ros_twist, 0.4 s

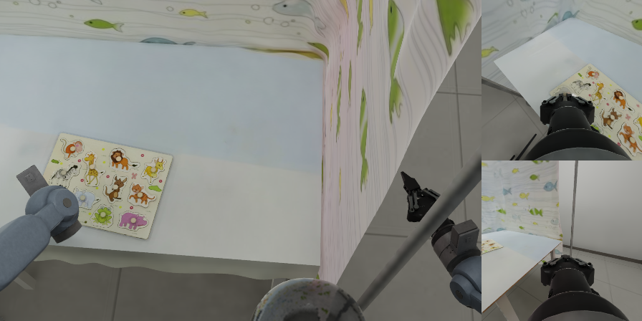R 518 -253 118, 86 40 -31, 42 -91 -1, 0. L 429 553 23, 37 34 -86, 67 -74 0, 12. Camera -64 61 1425, 41 3 -91, 8 -100 0

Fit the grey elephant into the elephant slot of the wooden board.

right_twist: {linear: {x: 0.000, y: 0.000, z: 0.000}, angular: {x: 0.00, y: 0.00, z: 0.00}}
right_gripper: {position: 0.000}
left_twist: {linear: {x: 0.001, y: 0.000, z: -0.006}, angular: {x: 0.00, y: 0.00, z: 0.00}}
left_gripper: {position: 0.000}
